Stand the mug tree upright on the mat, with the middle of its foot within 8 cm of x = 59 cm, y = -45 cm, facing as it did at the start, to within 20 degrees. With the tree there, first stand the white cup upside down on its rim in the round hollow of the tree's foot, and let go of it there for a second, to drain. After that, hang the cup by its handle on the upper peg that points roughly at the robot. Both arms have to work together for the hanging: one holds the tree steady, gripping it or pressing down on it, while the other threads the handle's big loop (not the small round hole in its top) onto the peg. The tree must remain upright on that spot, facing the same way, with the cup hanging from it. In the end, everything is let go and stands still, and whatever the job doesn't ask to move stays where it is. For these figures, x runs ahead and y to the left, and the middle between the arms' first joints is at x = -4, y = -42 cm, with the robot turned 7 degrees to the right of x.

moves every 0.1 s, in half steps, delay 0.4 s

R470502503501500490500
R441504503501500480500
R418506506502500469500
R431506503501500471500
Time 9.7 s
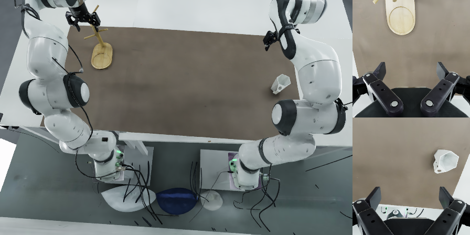C570 R624713417504599486600497508088e610661309 L388715444499600496600501500089e397664329

R431506503504500470500
R435506504504500468500
R429508504503500464500
R443506504504500470500
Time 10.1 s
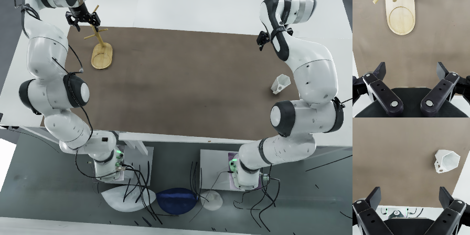C570 R614713417513598486599488508088e608661309 L388715444499600496600501500089e397664329

R439506503502500469500
R437504502500502467500
R427500502501502463500
R441496505502502469500
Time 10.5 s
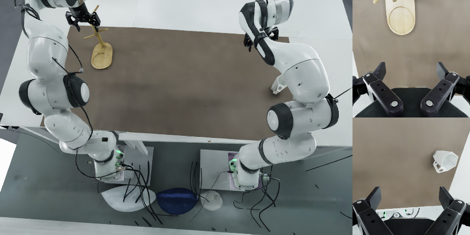C570 R602714418527595488596473508088e605661310 L388715444499600496600501500089e397664329

R435494510502500469500
R434492514502502468500
R424490515503502466500
R436490514501502471500
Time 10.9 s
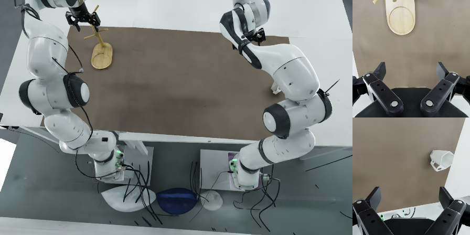C570 R591717418541590489591459508088e601662314 L388715444499600496600501500089e397664329

R430492515501502471500
R428492516502502468500
R417490518503502464500
R431492517503502472500
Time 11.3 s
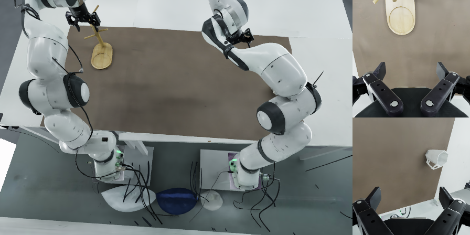C570 R581717418554584490584447508088e596665320 L388715444499600496600501500089e397664329

R425494518503504472500
R425492518504504470500
R419490518504504468500
R426494516505502474500
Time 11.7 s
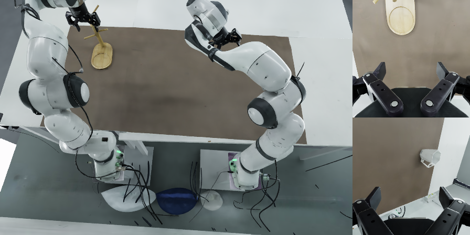C570 R570718419566575491575434508088e588669328 L388715444499600496600501500089e397664329

R430496515504504476500
R443494514503504480500
R451490512503504482500
R458492512504504485500
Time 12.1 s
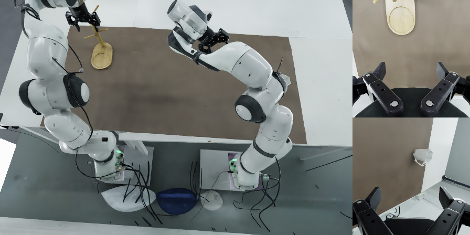C570 R559718420576564492565424507088e578677335 L388715444499600496600501500089e397664329

R465490509503504488500
R471490509501502490500
R475488508501502490500
R480488507500500492500
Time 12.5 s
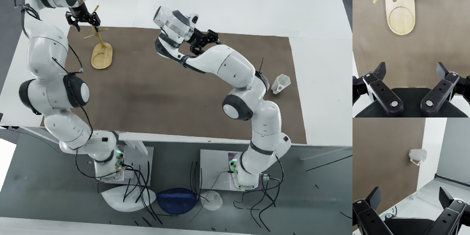C570 R551719421582557492557418506088e569686340 L388715444499600496600501500089e397664329

R480488507500500492500
R480488505500500492500
R484488504500500492500
R489490503
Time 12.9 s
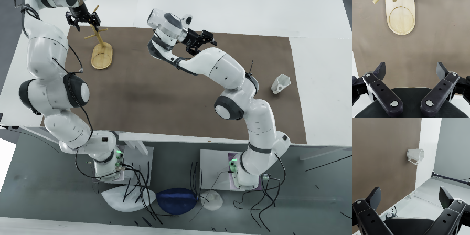C570 R547719421584553492554416504088e562693343 L388715444499600496600501500089e397664329

R495492503
R499490502
R504486501
R504484501
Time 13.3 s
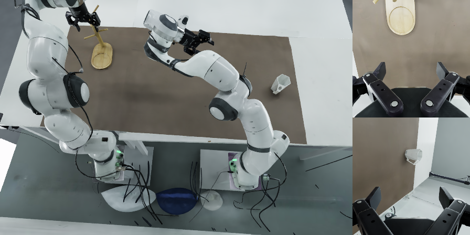C570 R544719422586551492551414504088e559698344 L388715444499600496600501500089e397664329

R502488501
R498496499
hold
hold
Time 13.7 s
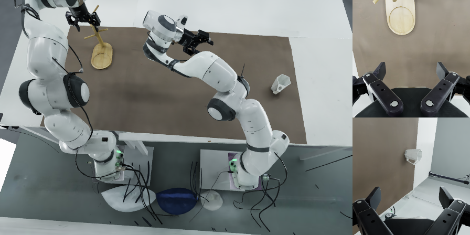C570 R545718422586550492551414504088e557700344 L388715444499600496600501500089e397664329

hold
hold
hold
hold
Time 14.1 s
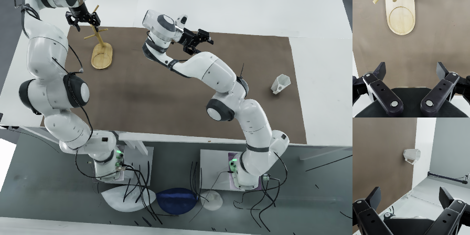C570 R544718422586550492550413504088e557701344 L388715444499600496600501500089e397664329

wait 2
R529510499491502504500 L491498512505508497465
R556522500483502508500 L482496522512514493465
R582536501476504512500 L471496532517520490465
R569532495480502513500 L477498525513516489481
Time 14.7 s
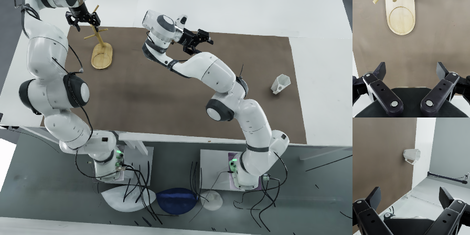C570 R544718422587549492550413504088e557701345 L388715444499600496600501500089e397664329

R573532490478500515500 L477500523514518487500
R573534482477498517500 L479498526516520486500
R578542479475498518500 L477498531519524484500
R562536477479498515500 L482500522516518488500
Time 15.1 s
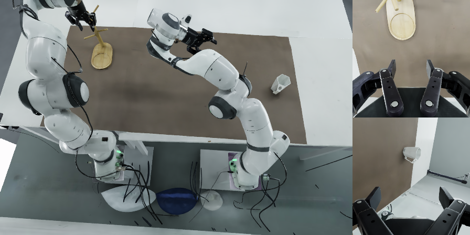C570 R553721424585550486552415509088e562698346 L385714448500600501600500493053e396664329

R566538476479500515500 L480500522516518488500
R569542474477500517500 L481498526516520488500
R577548474474500520500 L477496531518522486500
R560540476481500518500 L481498524515518489500
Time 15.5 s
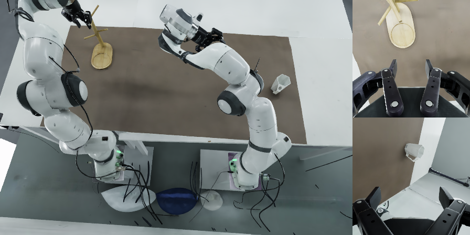C570 R564724425582553479556419518088e570691347 L381714452506599508599496484053e395664329

R562540475481502518500 L481498526516518488500
R565542473480502520500 L480496530518520486500
R573548473476502521500 L476496535521524485500
R556540475483502518500 L479496526515518489500
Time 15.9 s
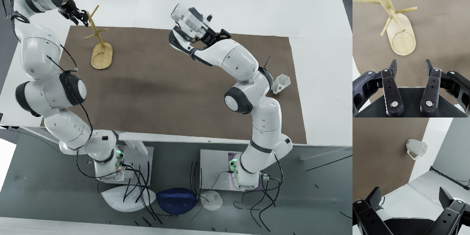C570 R574729425579554472560425526088e577687347 L377713456511598515596493474053e394664329

R560540474483504518500 L478496527515518489500
R565542473480504520500 L479492534518520488500
R573546473478504521500 L477488542520524487500
R556540475483504518500 L479490534517518490500
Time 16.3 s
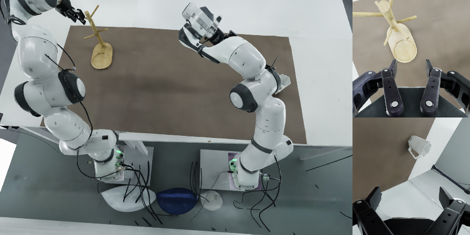C570 R585734425576555465565431533088e582685348 L374713459518596521593490464053e392665330

R560542474483504518500 L476488537517518490500
R560544474482504520500 L477486542520520489500
R571548475478504521500 L472484544522522487500
R552540474485504519500 L476486537517518490500
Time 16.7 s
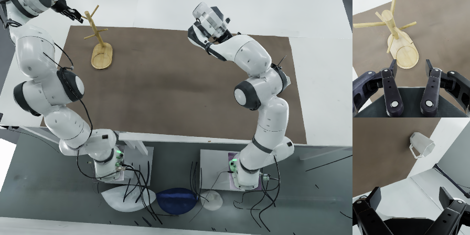C570 R595738425573555458569439539088e587684349 L371713463525593525589488455053e391666332

R555542477485506519500 L473488539517518490500
R557546478482506520500 L475486541518520488500
R567552480478506521500 L474484543520524487500
R548546481483506518500 L477486533515518489500
